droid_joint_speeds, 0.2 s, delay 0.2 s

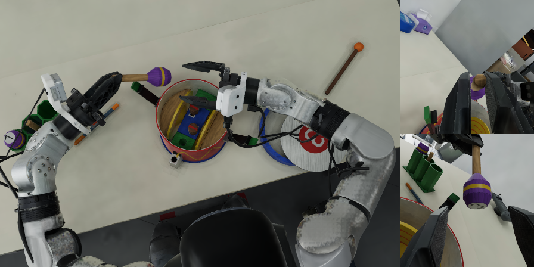R joints -65 -59 71 7 41 -31 13, 347 -10 190, 40 92 -4, 74 -30 60, 54. L joints -45 56 -13 17 -94 40 -37, 372 114 227, 51 -85 9, -66 -33 68, 12. Camera 86 30 932, 21 -5 -98, -24 -97 0

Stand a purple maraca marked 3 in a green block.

[0.01, 0.01, -0.01, 0.01, 0.00, 0.00, 0.01, 0.32, 0.00, -0.02, 0.02, 0.00, 0.03, -0.01, 0.00, 1.00]
